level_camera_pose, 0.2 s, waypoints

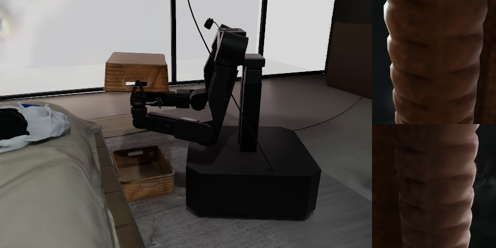R -242 330 1771, 1 -100 -6, -9 -6 99, 8. L -208 319 1394, 0 -100 7, -9 7 99, 9. Base. Camera 941, 0 34 94, 100 0 0
R439582693501400494491494599008 L448580598500400507491507599009 B500500500

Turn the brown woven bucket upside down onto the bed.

R440582693503400493491493599000 L448580598500400507491507599000 B501510493
